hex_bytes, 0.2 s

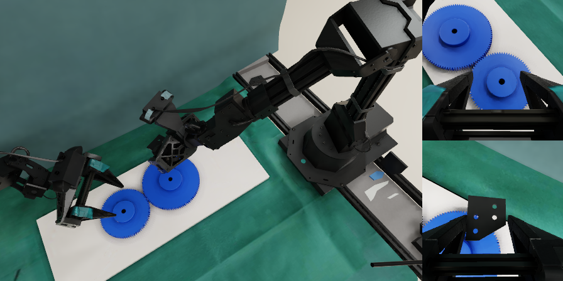R -125 614 313, -60 75 29, 50 7 86, 48. L -217 598 169, 77 64 -9, -8 -4 -100, 56. Camera 699, 0 88 47, 100 0 0

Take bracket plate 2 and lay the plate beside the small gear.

7D968F7DB8AB83570255B7FB80281A800800800000
